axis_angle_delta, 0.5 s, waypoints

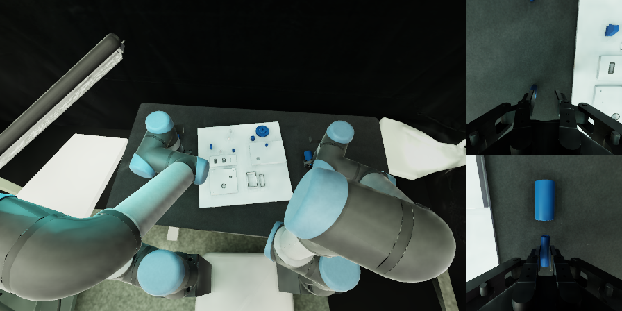R 371 -292 61, 0 0 -100, 4 -100 0, 13. L 402 259 95, 0 0 -100, 6 -100 0, 30. Camera -37 35 1001, 46 1 -89, -2 -100 -2

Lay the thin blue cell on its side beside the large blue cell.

right position: 0.0 0.0 0.0; gripper: 0.0
left position: 8.4 -21.3 -2.6; rotation: 0.47 0.84 -0.27 0.1; gripper: 3.0
